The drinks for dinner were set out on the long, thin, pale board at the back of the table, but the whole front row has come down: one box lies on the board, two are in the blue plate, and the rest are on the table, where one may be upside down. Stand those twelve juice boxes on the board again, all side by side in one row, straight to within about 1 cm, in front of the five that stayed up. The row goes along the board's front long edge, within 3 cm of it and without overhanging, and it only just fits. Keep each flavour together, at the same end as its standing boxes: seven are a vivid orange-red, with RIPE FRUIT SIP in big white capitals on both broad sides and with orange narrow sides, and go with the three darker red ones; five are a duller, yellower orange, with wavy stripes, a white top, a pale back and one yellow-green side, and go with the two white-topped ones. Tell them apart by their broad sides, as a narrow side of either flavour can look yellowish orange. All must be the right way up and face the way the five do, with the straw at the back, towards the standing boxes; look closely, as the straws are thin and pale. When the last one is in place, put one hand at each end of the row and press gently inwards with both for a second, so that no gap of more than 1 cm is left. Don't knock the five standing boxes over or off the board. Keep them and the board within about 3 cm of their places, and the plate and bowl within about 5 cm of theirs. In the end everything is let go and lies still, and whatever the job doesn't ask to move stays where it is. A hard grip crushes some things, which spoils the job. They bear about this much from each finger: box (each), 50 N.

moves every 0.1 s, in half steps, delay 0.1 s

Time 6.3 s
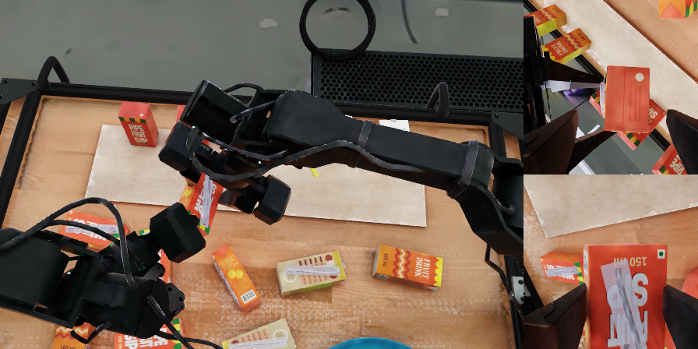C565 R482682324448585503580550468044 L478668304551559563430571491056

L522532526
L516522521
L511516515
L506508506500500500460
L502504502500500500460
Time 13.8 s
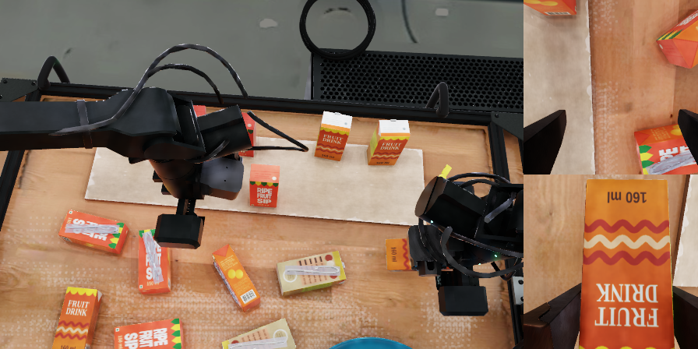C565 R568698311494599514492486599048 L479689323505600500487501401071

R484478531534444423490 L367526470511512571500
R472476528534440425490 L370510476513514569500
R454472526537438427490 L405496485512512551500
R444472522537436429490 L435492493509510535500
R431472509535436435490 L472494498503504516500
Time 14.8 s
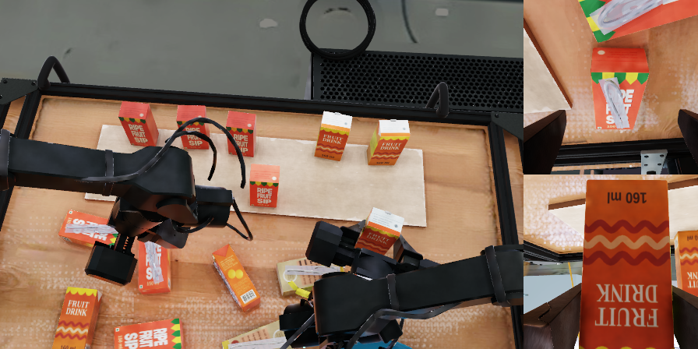C565 R546688318536548580408505538048 L448694316451586514474501403071

hold
hold
hold
R496512500 L494512502
R496526500 L490524503
R496538500498500498490 L480542506500502500500
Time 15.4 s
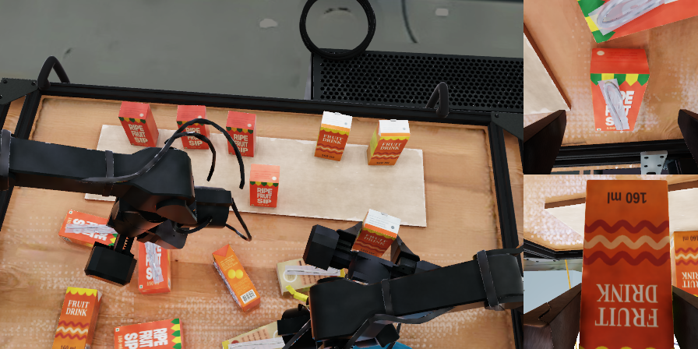C565 R545690318535547581407505538048 L448695316451586514475501403071

R496544502 L475554508
R498532502 L473554508
R500518500 L475548508
R500506500500500500528 L482534505
R500502500500498500528 L488522503
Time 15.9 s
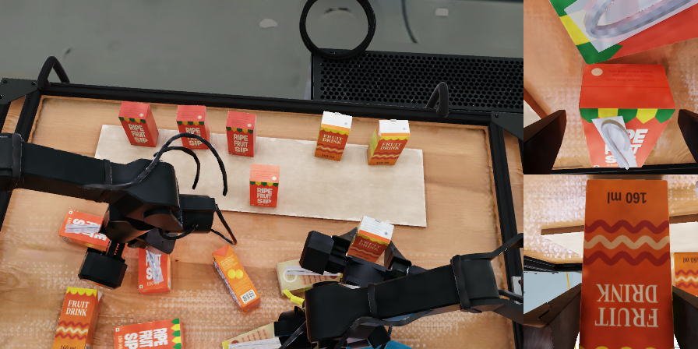C565 R545697319536547580408506538051 L442707318451586514474501403071

R500500500500498498522 L494510502500502500460
R500502500500500498505 L498504502500502500460
L500500500500500500470
L500500500502500500486
L500500500500500500488
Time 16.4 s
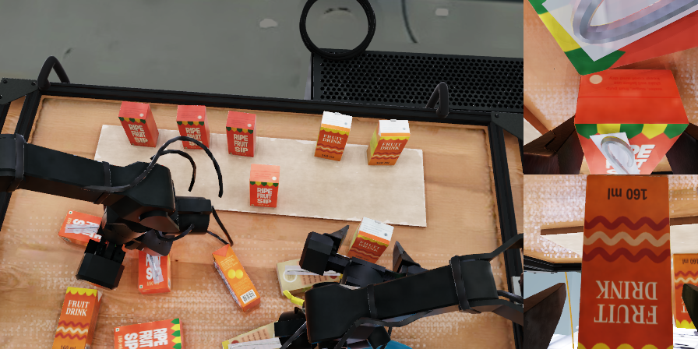C565 R545697319536547581407506537075 L441709318451586514473501404042

L498500500500500500489
L500500500500500498489
hold
R498490494502500504500
R495478488503500508500
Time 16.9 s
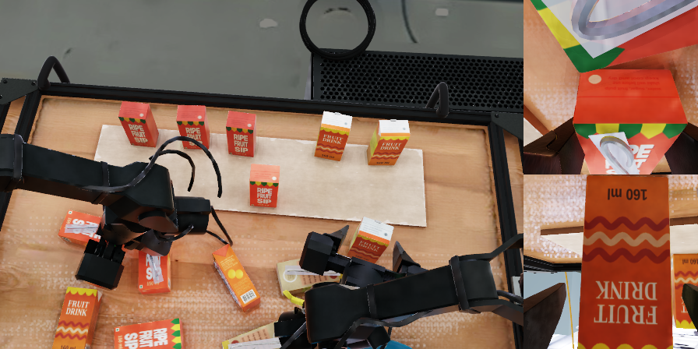C565 R545697318536547581407506537075 L440709318452586514473501404041

R492460477503502516500
R490446471504504522500
R500446480497520534500 L500486500
R512454493487534545500 L500472500
R524474504476554554479 L500448500498498498490
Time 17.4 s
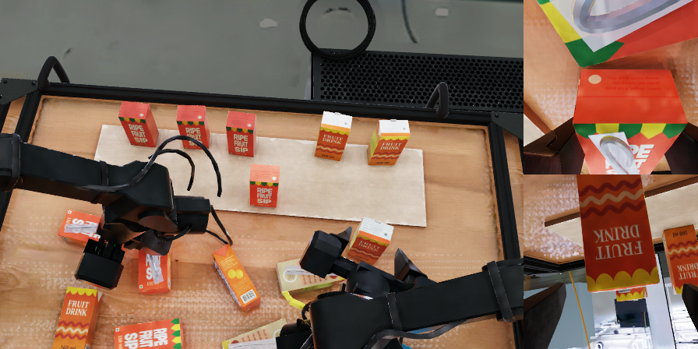C565 R543686314533554578412488545075 L440708318452587514473501404041

R527492508468568559479 L500432498
R523506508464576559487 L498448494483492485490
R514510505462578557500 L493472492472486474490
R502506504462578555500 L497496488459482459490
R492500503460580555500 L507508487456480445490
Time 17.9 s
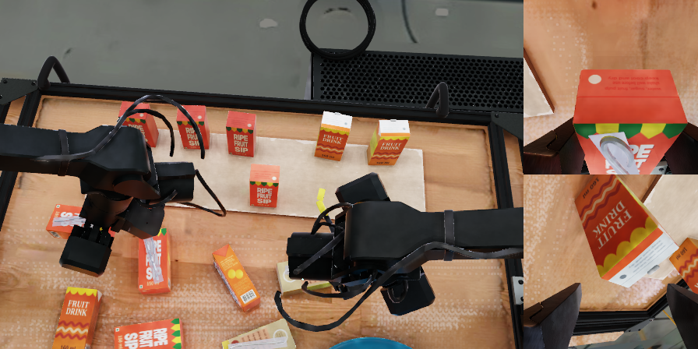C565 R550686315534587536467476591055 L440696318463593498480490403041

R484488505464576553500 L509504489459484437490
R478478506466570551500 L515494493465488430490
R481476508475550538500 L518482499474492426490
R484478505482534527500 L520474502480494423490
R492488503493516515500 L521468508492496418490
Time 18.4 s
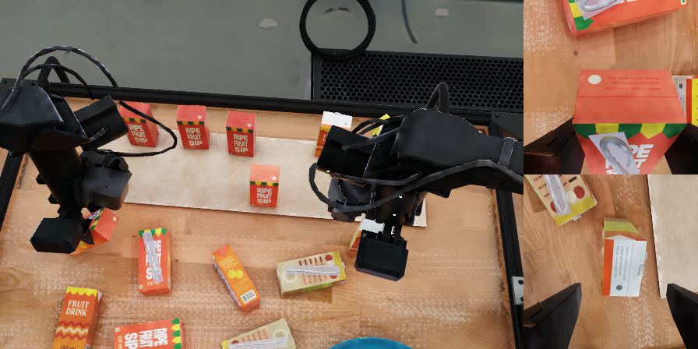C565 R548683316506600497529502596055 L441693317520592467479471407041

R498494500498506506500 L519464513500498416490
L513464519510500419490
L510464525516502421490
L504474522518502440490
L501482514515500459490
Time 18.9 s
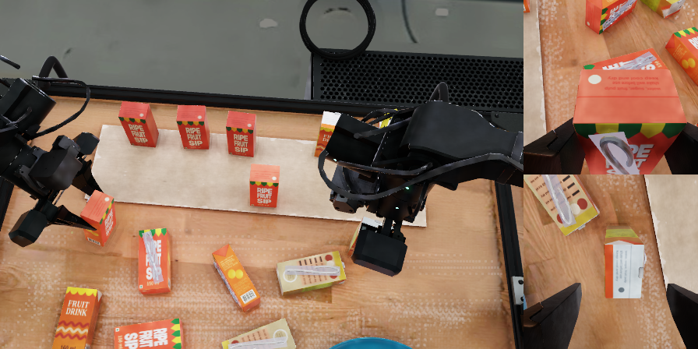C565 R547682316501600495534505594055 L443684321574560470467494406041

L500492506507500481490
L500496504502500494490
hold
hold
hold
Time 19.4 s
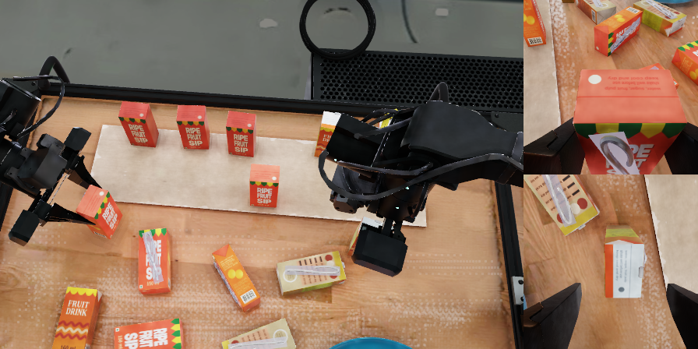C565 R547682316501600495534505594055 L442683322581551472466502406041

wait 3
R498512500 L500512500
R498524500 L502526500
R498540502 L502536498500500498490
R498550502 L500540498
R498552500 L500528498
R498546500 L500516498
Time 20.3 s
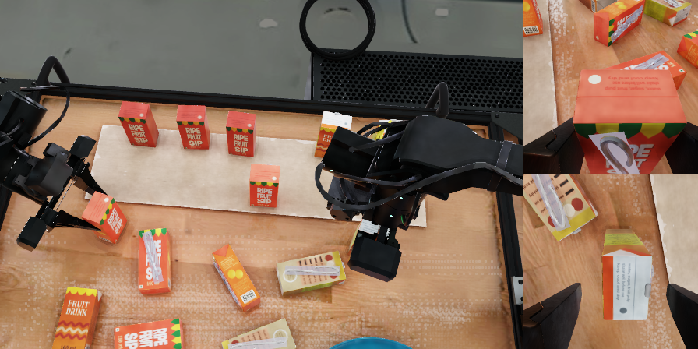C565 R547691316501600495534505594055 L442689322582550472466502406042

R500534500 L500508498498500498533
R500524502 L500502500498500498533
R500512500500500498460 L500500500500500500525
R500504500500500498460 L500500500500500500507
R498500500500500500472
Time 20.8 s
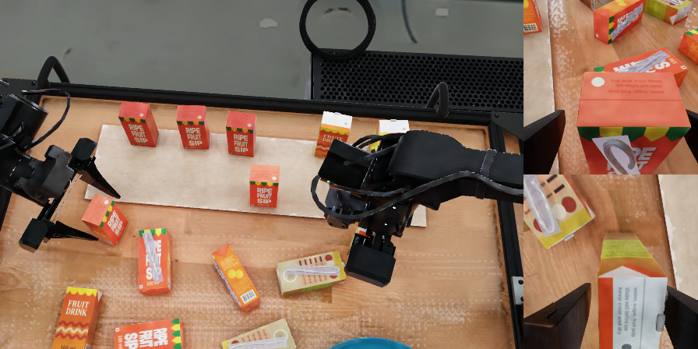C565 R547697316502600495534505594036 L442690321582549472466502406073

R498500500500500500485
R500500500500500500485
R498500500500500500485
L496494502
L490486505
L481468508
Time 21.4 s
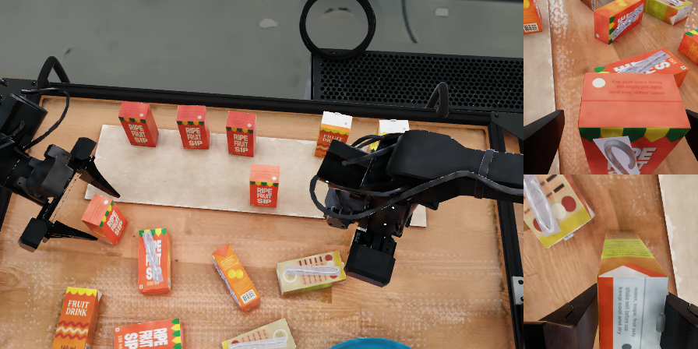C565 R547697316502600495534504594029 L442690322582549472467502406074

L475454510
R500486500 L479442510501496508500
R500470500 L482440503499492514500
R487450509500498500490 L492444495492480529481
R475436518500494500490 L501448488485472539481
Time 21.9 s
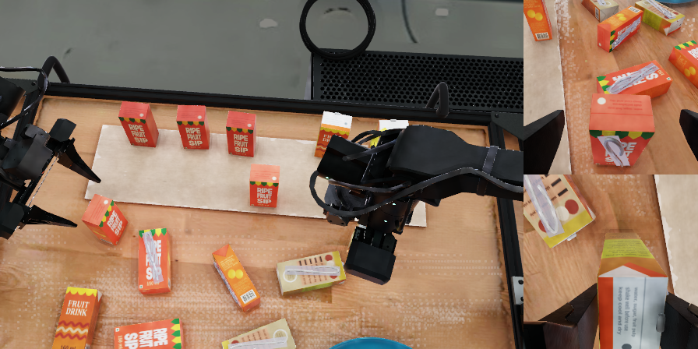C565 R546693316502600495534504594029 L437678323580555474470499405071

R445444544500484500490 L505474488472460550488
R421460564500476500490 L503496488462452557500
R412484577502472500490 L503516492461446563500
R414498581502472500490 L502524494463440567500
R438506561502478500490 L500526496473434564500
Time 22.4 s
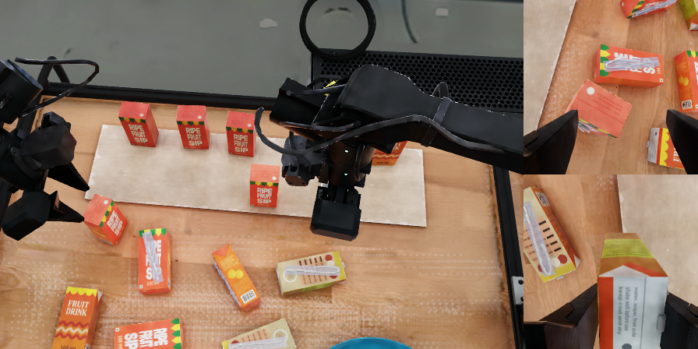C565 R529684330503600495517505598029 L439676322553583482516469406056

R461506541500484502490 L500520496483432562500
R483506517500492500490 L502512500496428554500
R494502506 L504508502508428550500
L510494503517430535500
L512484503524434524500
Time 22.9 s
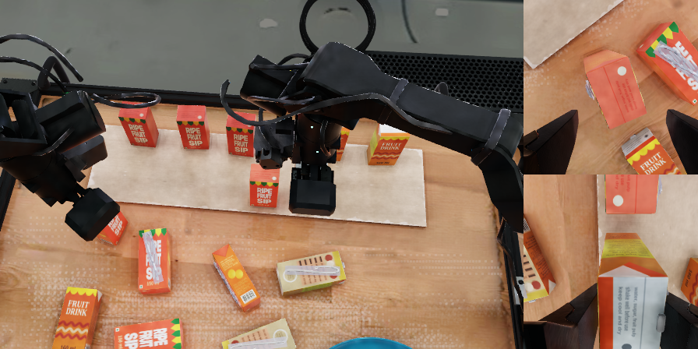C565 R522686337503600495507505600029 L439680323514599499577488438056

L510480503521452512500
L508482503518468505500
L504490502510484501500
hold
hold
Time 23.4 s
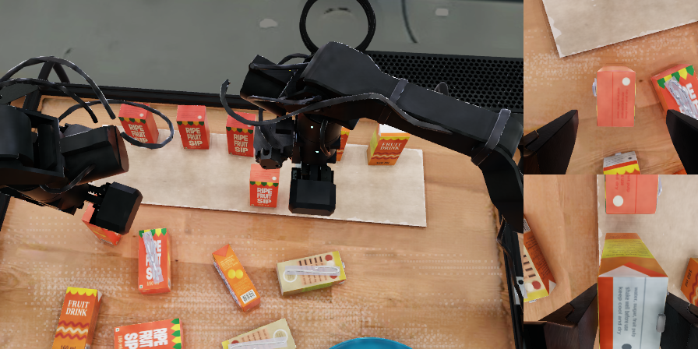C565 R522686337503600495507505600029 L440676323504598517594503465056

hold
hold
R494510500 L500512502
R488520503 L500522504
R482532503 L501540508500502500500
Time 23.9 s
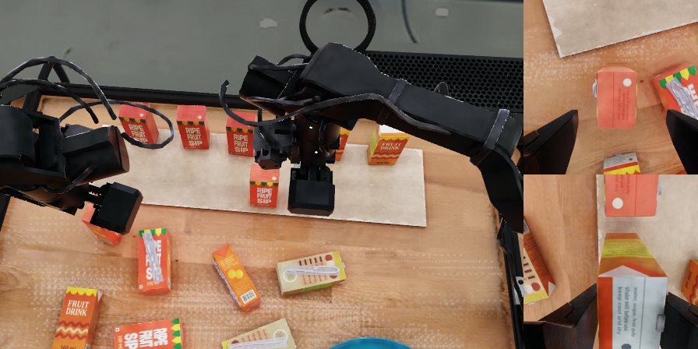C565 R521687337503600495507505600029 L440678324503599517594503465056

R480540504 L501552508
R482532501 L501554508
R486522501 L503546508
R492510503 L502534506
R494508500 L500524504
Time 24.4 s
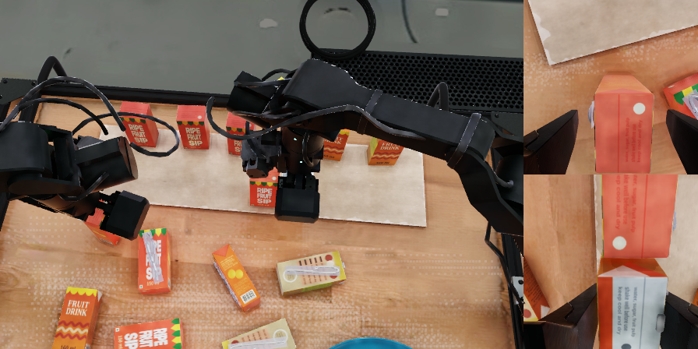C565 R517694338503600495507505600029 L440689326504599517593503464056

R496504500500500502522 L500510502498500500460
R498500500500500502522 L500504500498500500460
R502500500500500500517 L500500500500500500471
L498500500500500500484
L498500500500500500485
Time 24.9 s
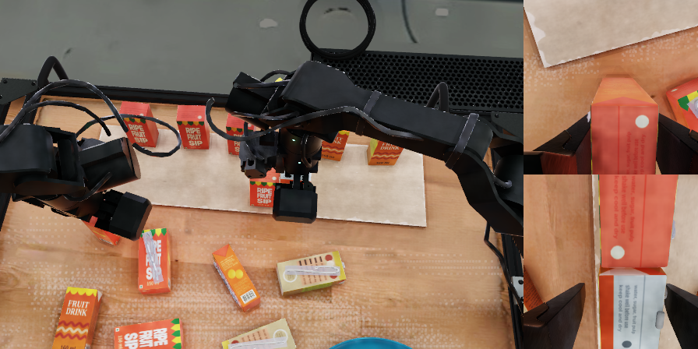C565 R516695338502600495507504600050 L440691326504599516593502464029

L498502500500500500486
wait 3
R500488500
R500476498
R494452496502500504500
R491438491
R469434464505500510500
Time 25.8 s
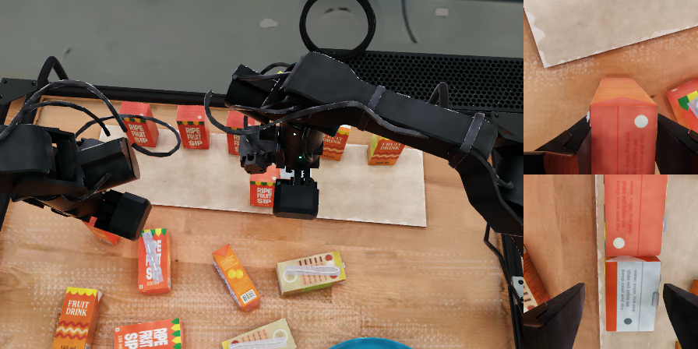C565 R516688337502600496507504600050 L440691326504599516593502464029

R450440444509502515500
R429464417509502519506 L500488500
R422480404508504519506 L500476500
R424508392503502516500 L510452501500506500490
R427522387501502512500 L518436503500512500490
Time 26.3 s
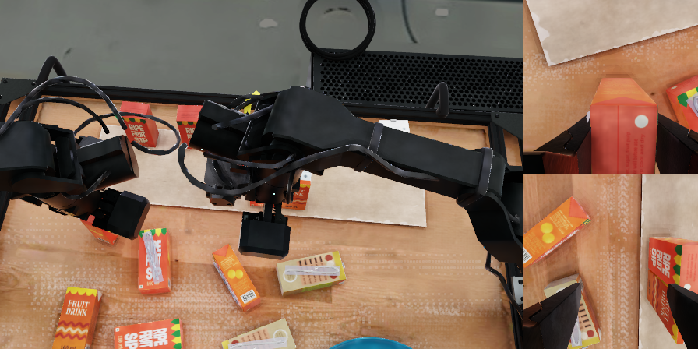C565 R500678319489599502509499600055 L440688326503599515593503463029

R437532384499502510500 L551436512500534500490
R443532380497504510500 L576446518498554500490
R452530375497504510500 L602462526498574500490
R458530373497502510500 L615474531498584500490
R466528370495502510500 L619488535502590498490
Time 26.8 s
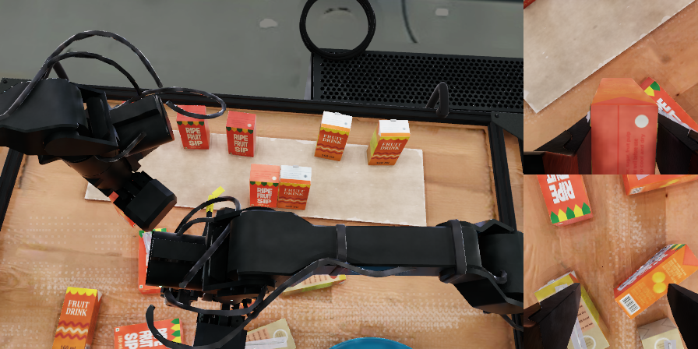C565 R486686289480598502511500599056 L459677329507599510569503428029

R474530368493502511500 L619494537502592496490
R482526371493502511500 L609504538504588494490
R488520375493502511500 L603508536505584492490
R493510408495502508500 L572510527504560494490
R497506440496502506500 L550506518504540494490
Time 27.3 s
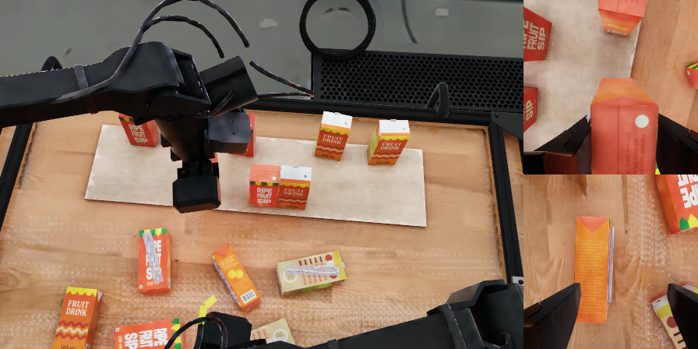C565 R481692257471596498512506599056 L487678336516599502501502400029

R500502476 L523502508502518496490
R501502492 L508498503
L502496502
L502496502
L502494502
L502494500
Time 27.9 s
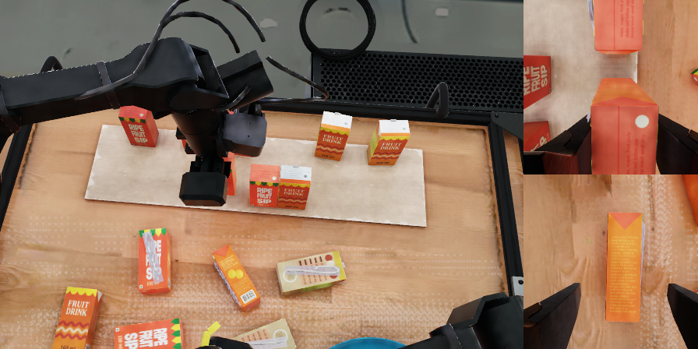C565 R481693252469595497513507599056 L491680337517599500489502401029

L500496502
hold
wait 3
R504516500500500496500 L506510500
R508528497502500494500 L514520497
R514554495501500492500 L522534496500502502490
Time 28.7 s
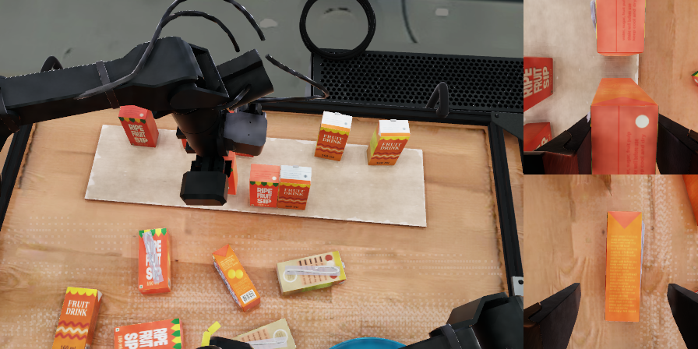C565 R481694252470595498513506599056 L492680338518598500489502401029

R517568493501502490500 L526542496
R508570497501502492500 L520532498
R496560500 L516522501
R492542501 L510512501
R492530503 L506508502
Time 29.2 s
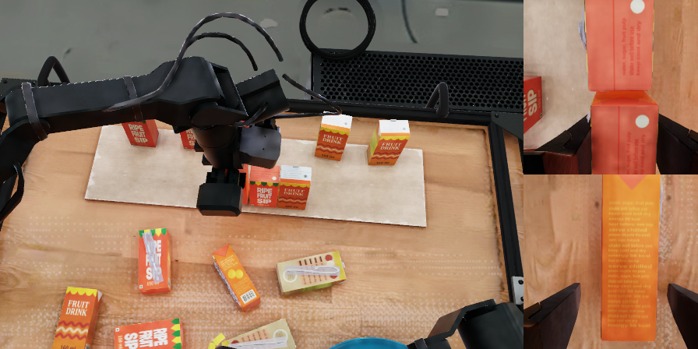C565 R484709251476597499514505599056 L497688337517599500488502401029

R496514500500500498460 L502504500500500502523
R500506500500500498460 L502500500500502500523
R500500500500500500470 L500500500500500500517
R500500500500500500484 L500502500
R500500500500500500485
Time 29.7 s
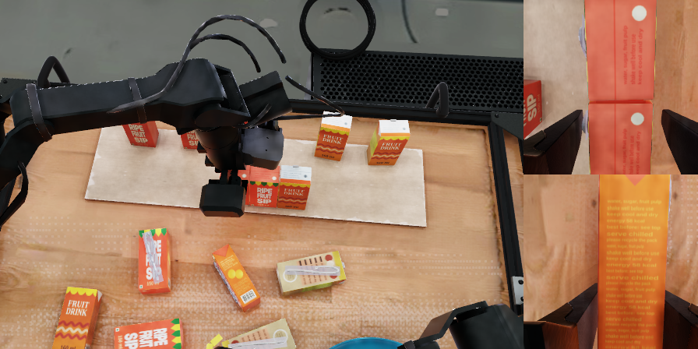C565 R483712251476597499514504599029 L497688337517599500488502401050

R498500500500500500485
R500502500500500500485
hold
hold
L498488502
